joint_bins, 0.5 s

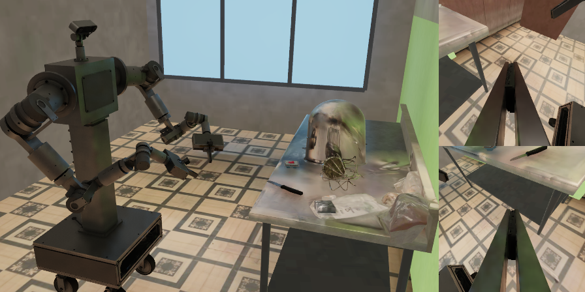R joints 124 -86 -90 -87 23 76 -19, 639 -103 127, 55 59 -59, 65 -75 -14, 0. L joints 57 76 -61 -90 -41 59 9, 633 128 113, 40 -78 -48, -85 -52 13, 0. Torso joints 0. Base. Camera 1298 -1675 891, -30 89 -34, 95 32 0

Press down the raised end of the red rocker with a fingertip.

128 128 128 128 128 128 128 1 128 128 128 128 128 128 128 1 128 146 134 133
